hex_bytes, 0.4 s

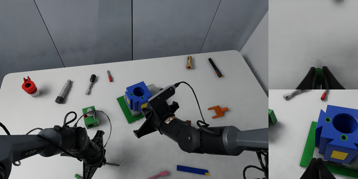R 36 562 285, -48 61 64, 80 -1 61, 0. L -113 674 149, 20 98 -4, 18 0 98, 9. Camera 710, 0 83 55, 100 0 0

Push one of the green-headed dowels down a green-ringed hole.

800800800800800800FFF7FA8017FB800800800FFF
